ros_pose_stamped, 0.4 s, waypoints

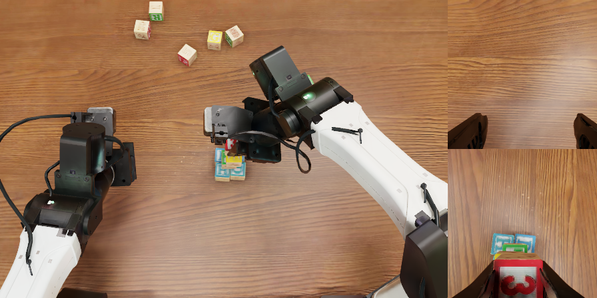R 293 1 131, 3 53 -85, 100 2 5, 29. L 294 221 118, 65 0 -76, 0 -100 0, 58. Camera 33 25 893, 31 -1 -95, -2 -100 0
right_pose: {position: {x: 0.2931, y: 0.0013, z: 0.1314}, orientation: {x: -0.669, y: -0.691, z: -0.208, w: 0.178}}
right_gripper: {position: 0.0289}
left_pose: {position: {x: 0.2941, y: 0.2207, z: 0.1182}, orientation: {x: 0.939, y: 0.003, z: 0.344, w: 0.002}}
left_gripper: {position: 0.0575}

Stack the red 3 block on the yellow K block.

right_pose: {position: {x: 0.2868, y: -0.0003, z: 0.1145}, orientation: {x: -0.678, y: -0.687, z: -0.186, w: 0.184}}
right_gripper: {position: 0.0174}
left_pose: {position: {x: 0.2942, y: 0.2207, z: 0.1182}, orientation: {x: 0.939, y: 0.003, z: 0.344, w: 0.002}}
left_gripper: {position: 0.0587}
